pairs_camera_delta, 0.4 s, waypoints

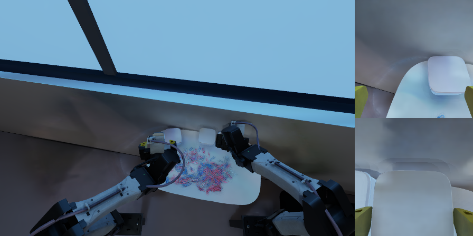R 241 97 868, 8 -18 98, 99 13 -6, 79. L -81 108 800, -7 -52 85, 100 -7 4, 93. Camera 898, -1 -46 -89

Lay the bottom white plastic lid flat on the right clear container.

R: position x=-9 y=+10 z=+23 rotation rx=-1.0 ry=+1.0 rz=+0.0 grip=-3 | L: position x=+0 y=+0 z=+0 rotation rx=+0.0 ry=+0.1 rz=+0.0 grip=+1
